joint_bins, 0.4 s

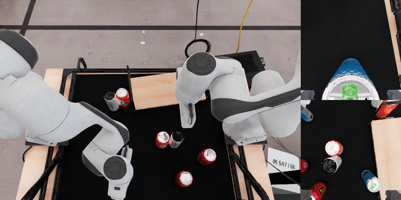R joints 1 -39 0 -158 -1 120 44, -1 -133 350, 1 2 -100, 100 3 1, 77. L joints -13 10 -18 -150 8 159 17, -229 96 131, 0 0 -100, -99 17 0, 78. Camera -287 -4 1050, 40 -1 -91, -1 -100 1

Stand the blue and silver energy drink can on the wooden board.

128 128 128 128 128 128 128 253 125 136 132 129 135 135 123 255
